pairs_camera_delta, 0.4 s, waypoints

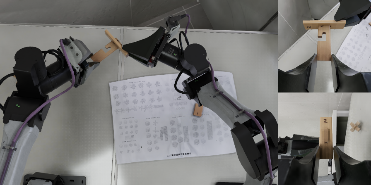R -30 -124 850, -89 -44 6, -2 17 99, 27. L -126 -90 824, 72 -52 47, 63 76 -13, 27. Camera 1028, 0 -17 -99

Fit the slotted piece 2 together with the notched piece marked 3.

R: position x=-14 y=+5 z=-4 rotation rx=+0.1 ry=-0.8 rz=+1.2 grip=-27 | L: position x=-2 y=-2 z=+0 rotation rx=+0.5 ry=-0.1 rz=-0.9 grip=-27
